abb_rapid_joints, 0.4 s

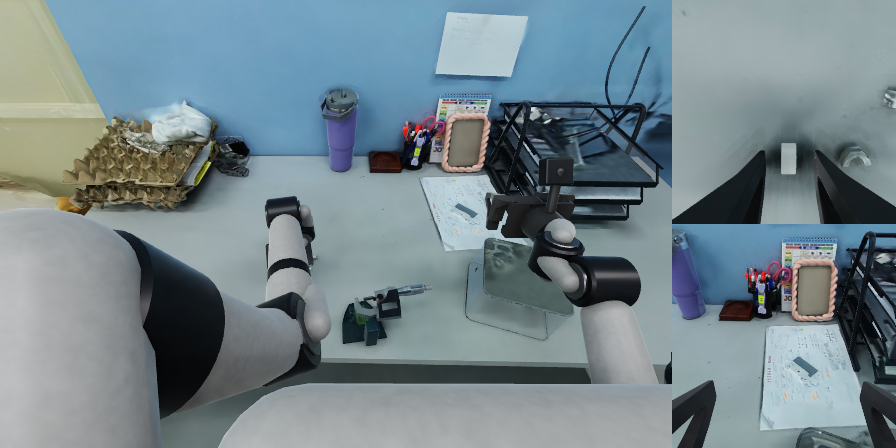R joints 25 20 15 -142 19 39 -3, 539 -272 263, 96 1 -26, 1 -100 0, 89. L joints -11 -20 18 -72 -19 71 1, 554 173 13, 19 4 -98, 18 -98 0, 29. Torso joints 666. Base. Camera 62 59 678, 70 1 -71, 0 -100 -1
T_ROB_R: MoveAbsJ [25.0,20.1,15.1,-141.9,19.1,39.0,-2.6], vmax, fine, tool0;
T_ROB_R: g_MoveTo 89.2;
T_ROB_L: MoveAbsJ [-10.6,-19.6,17.8,-71.5,-18.6,71.3,1.1], vmax, fine, tool0;
T_ROB_L: g_MoveTo 29.4;
Set_torso [666.1];
Set_base [0.0,0.0,0.0];

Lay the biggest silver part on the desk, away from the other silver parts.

T_ROB_L: MoveAbsJ [-10.6,-19.6,17.8,-71.4,-18.8,71.3,0.6], vmax, fine, tool0;
T_ROB_L: g_MoveTo 0.0;
Set_base [-0.2,0.1,0.0];
